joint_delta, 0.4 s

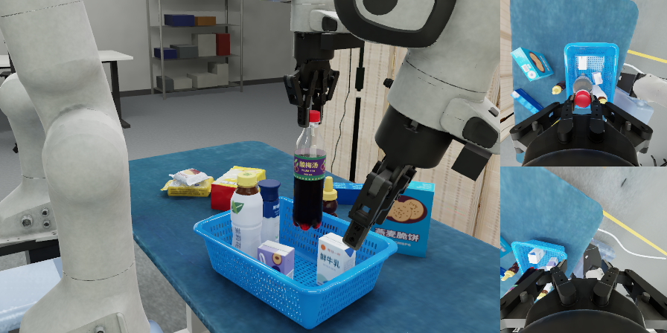R joints -14 -11 -38 -128 -3 99 -31, 255 -569 292, -15 30 -94, -89 -45 0, 72. L joints -24 17 -29 -92 8 107 -21, 420 -233 342, -1 0 -100, -98 -21 1, 29. Camera -140 -962 552, 48 82 -33, 86 -50 1

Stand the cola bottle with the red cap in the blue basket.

R500500500500500500500499 L501506502459506547496472
